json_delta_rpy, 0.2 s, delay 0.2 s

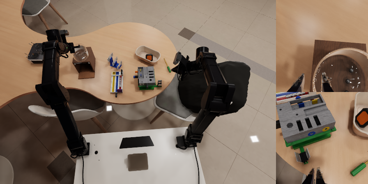R 394 -252 168, 33 69 -64, 90 -43 -1, 3. L 583 383 205, 67 4 -74, 6 -100 0, 22. Camera -139 -7 927, 47 -2 -88, -7 -100 -1

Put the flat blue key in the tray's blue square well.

{"right": {"position": {"x": 1.5, "y": 21.4, "z": -4.6}, "rotation": {"roll": -0.4, "pitch": 0.6, "yaw": -7.2}}, "left": {"position": {"x": -17.7, "y": -10.0, "z": 20.3}, "rotation": {"roll": 0.0, "pitch": 0.0, "yaw": -4.5}}}
